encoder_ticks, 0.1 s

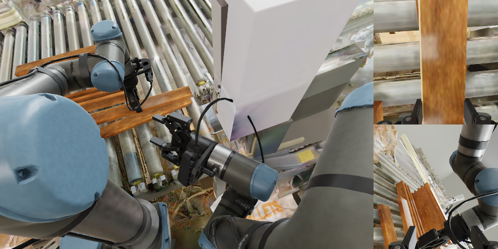R joints -18 -118 -135 72 93 -57, 297 211 242, 26 97 0, 52 -14 84, 70. L joints -66 -94 -118 -62 93 82, 451 378 87, -9 -2 -100, -84 -54 8, 52. Camera 67 -10 743, 45 24 -86, 27 -96 -13
1838,707,512,2863,3101,1396,70,1301,979,706,1339,3104,2981,52

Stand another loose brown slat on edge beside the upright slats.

1838,707,512,2863,3101,1396,70,1289,983,782,1200,3128,3073,11
